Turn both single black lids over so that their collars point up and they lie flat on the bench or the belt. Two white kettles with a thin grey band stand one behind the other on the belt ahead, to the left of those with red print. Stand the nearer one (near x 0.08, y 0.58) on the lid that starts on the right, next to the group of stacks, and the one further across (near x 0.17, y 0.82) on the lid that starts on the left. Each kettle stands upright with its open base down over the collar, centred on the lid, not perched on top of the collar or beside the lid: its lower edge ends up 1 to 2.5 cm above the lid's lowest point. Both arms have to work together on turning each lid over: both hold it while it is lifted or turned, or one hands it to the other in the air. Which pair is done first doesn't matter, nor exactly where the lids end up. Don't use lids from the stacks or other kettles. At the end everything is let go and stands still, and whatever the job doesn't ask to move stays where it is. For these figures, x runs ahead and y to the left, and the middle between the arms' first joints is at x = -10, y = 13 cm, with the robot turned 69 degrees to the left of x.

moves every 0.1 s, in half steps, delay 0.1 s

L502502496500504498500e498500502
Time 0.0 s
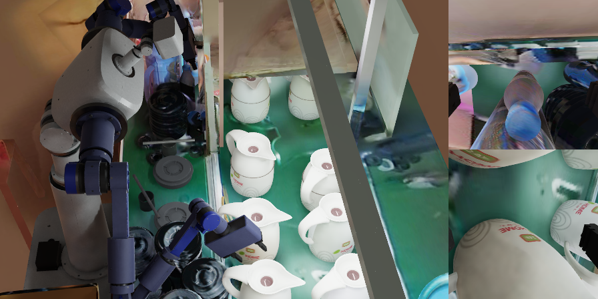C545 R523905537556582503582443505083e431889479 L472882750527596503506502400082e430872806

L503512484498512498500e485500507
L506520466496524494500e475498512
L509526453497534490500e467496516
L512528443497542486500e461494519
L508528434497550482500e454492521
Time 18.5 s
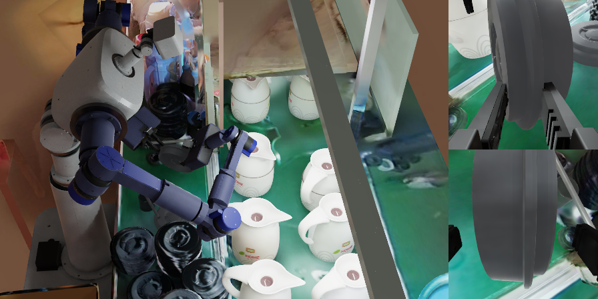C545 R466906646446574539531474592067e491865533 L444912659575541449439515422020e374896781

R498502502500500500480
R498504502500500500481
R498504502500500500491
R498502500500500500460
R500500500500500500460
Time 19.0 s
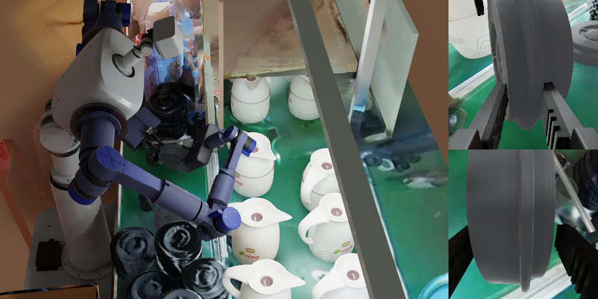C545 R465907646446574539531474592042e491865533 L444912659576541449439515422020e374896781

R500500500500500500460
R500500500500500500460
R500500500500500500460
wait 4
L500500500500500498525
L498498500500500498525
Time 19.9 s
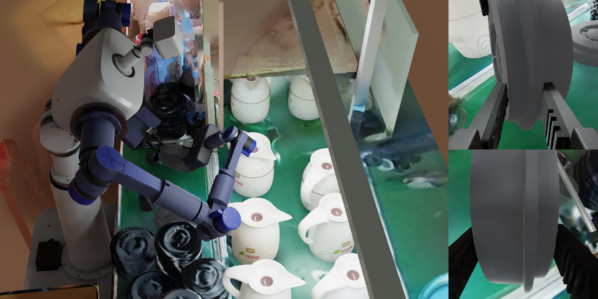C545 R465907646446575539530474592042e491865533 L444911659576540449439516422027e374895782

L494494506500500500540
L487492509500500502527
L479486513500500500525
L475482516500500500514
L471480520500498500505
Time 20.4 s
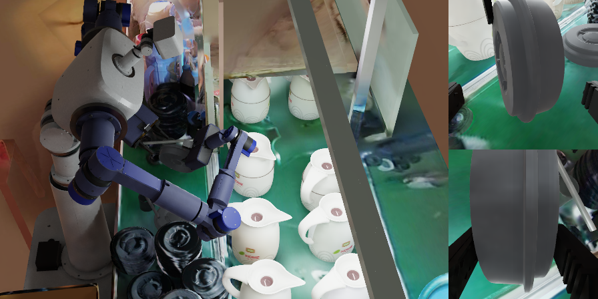C545 R466907646446575539530474592042e491865533 L441908662576540449439516423081e372894784

L468480522
L481490513529516480500
L496498504561534460500
L500498500565536456500
L500500500563534454500
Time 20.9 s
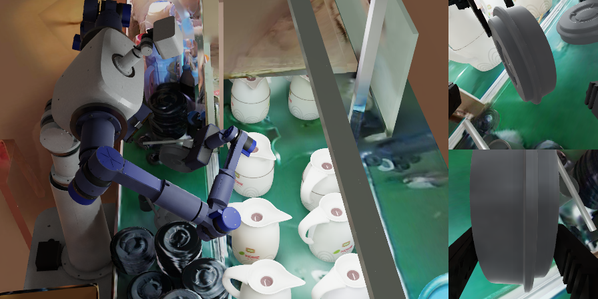C545 R466907646446575539530474592042e491865533 L436905664576540449435557449081e372892787

L500500500565534454500
L500500500565534456500
L500500500565536456500
L502500500565536454500
L500500500534518476500
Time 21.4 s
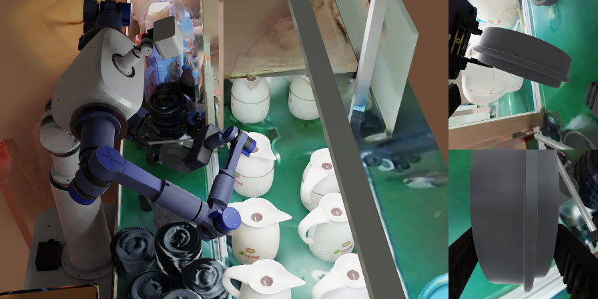C545 R466907646446575539530474592042e491865533 L437905664576540448465592520081e377893787

hold
hold
hold
R500500502477532516490
R500500502452566535490
R500500500449572539490
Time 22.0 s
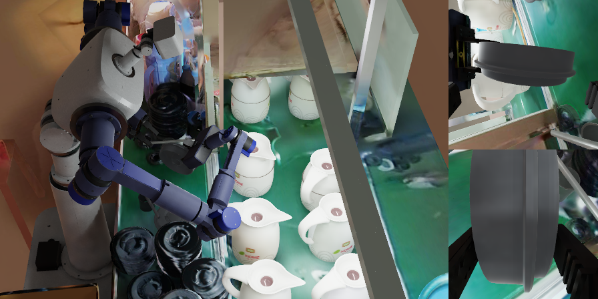C545 R465907646446575539556497583042e491865533 L437905664576540449467592523081e378893787

R500500500449572539490
R500500500447570537490
R500500500447570537490
R500500500449572539490
R500500498449572539490
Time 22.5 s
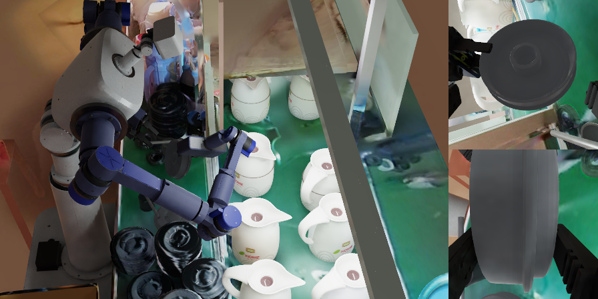C545 R465907647446574539583553514042e492864533 L437905664576540449467592522081e378893787

R498500500447570539490
R500500500447570539490
R498508506473542520490
R491518511496512504490
R489520513498506500490
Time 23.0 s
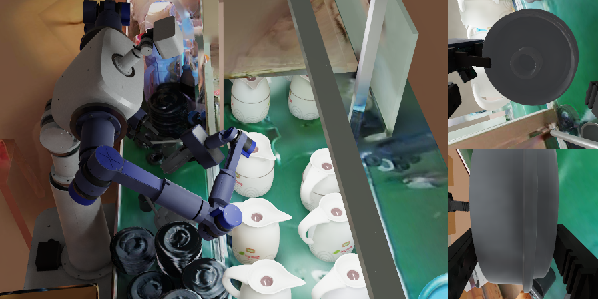C545 R465909648447574541561567457042e492864533 L437905664576540449467592522081e378893787

R489520513498508500490
R491520513498508502490
R491520511498506502490
R489520513500506502490
R489520513500508502490
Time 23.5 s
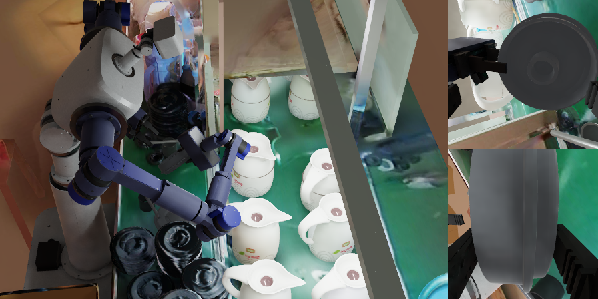C545 R462914651449574543557567453042e490867534 L437905664576540449467592522081e378893787

R498518504498506500514
R506514494498500498513
R509520491498500498523
R509522493498500498513
R509524493498500498520
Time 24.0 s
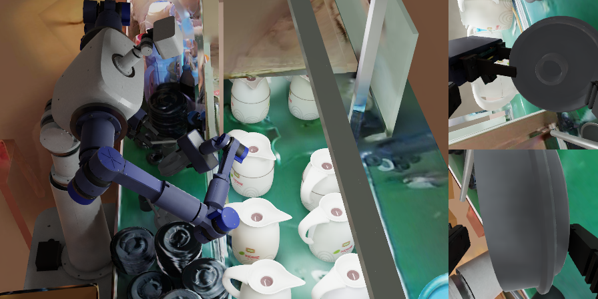C545 R463919651450575543557566450067e489868533 L437905664576540449467592522081e378893787

R509524493498500498514
R511524491496500496506
R511524491
R509520493
R509520491498500498500
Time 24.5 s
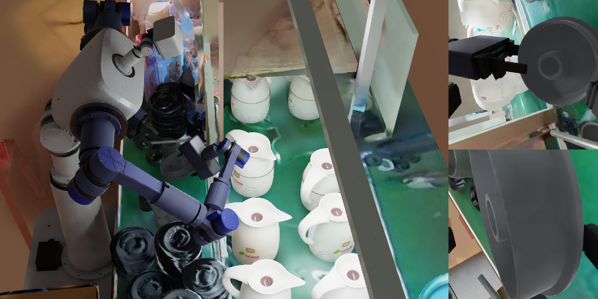C545 R465925649452577542558564449081e488869533 L437905664576540449467592522081e378893787

R511522489496500496500
R509516493
R509516493498500498500
R511520491496500498500
R509520491496500496500
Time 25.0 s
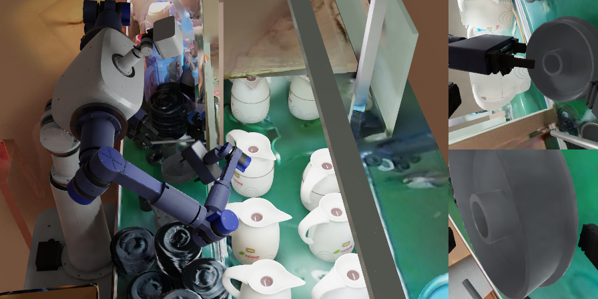C545 R468930647454580540559561447081e488870532 L437905664576540449467592522081e378893787

R509518493
R513512489498500498500
R515506485496500496500
R515494485
R515484487
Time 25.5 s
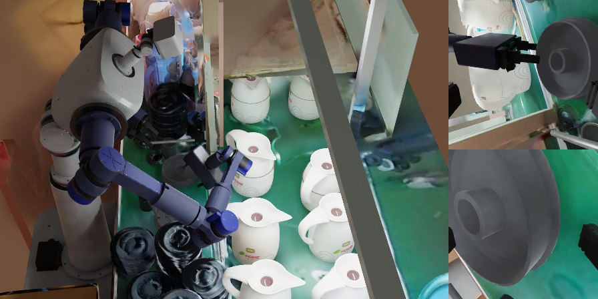C545 R471933643457582537561557446081e489868530 L437905664576540449467592522081e378893787

R513462489
R513444491
R510428495
R504418496
R502416498
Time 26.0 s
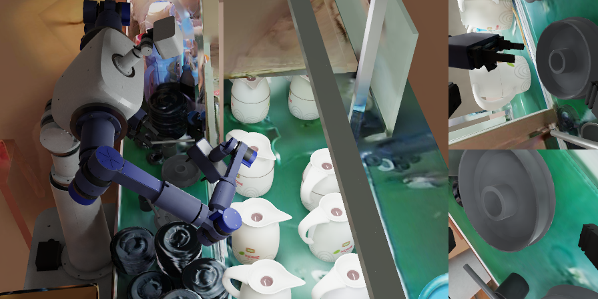C545 R474917641457582537561557446081e492862528 L437905664576540449467592522081e378893787

R502416498
R502452500
R502490500
hold
hold
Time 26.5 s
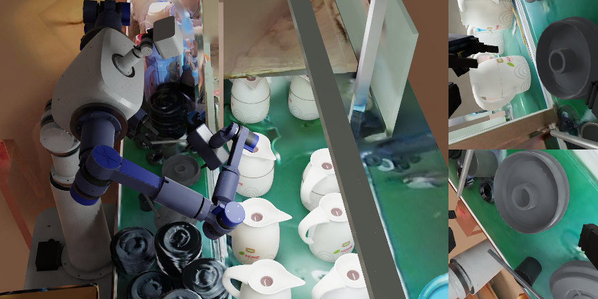C545 R474905642457582538562557446081e495857528 L437905664576540449467592522081e378893787

hold
R498504494500496500500e500502500
R492512477498486502500e498504498
R481522457496476502500e494508494
R474530438496466502500e493514487
R469532424498456506500e491516485
R466528415499452510500e489516483
